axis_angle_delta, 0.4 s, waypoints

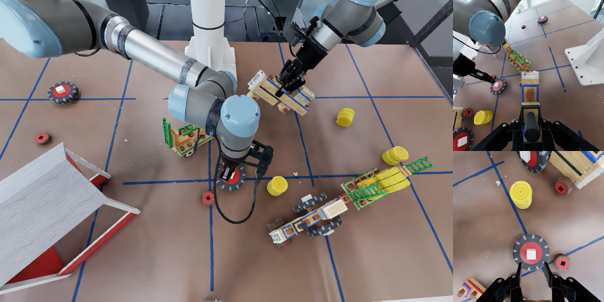R 591 61 102, 0 0 -100, 90 -43 0, 50. L 347 237 204, 22 -48 -85, -96 5 -28, 32. Camera 803 5 700, -42 7 -90, 6 100 5

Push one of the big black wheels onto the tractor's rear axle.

right position: 0.0 0.2 -0.6; rotation: -0.83 0.17 -0.54 0.2; gripper: 5.0
left position: 0.0 0.0 0.0; rotation: 0.85 0.19 0.49 0.1; gripper: 2.2
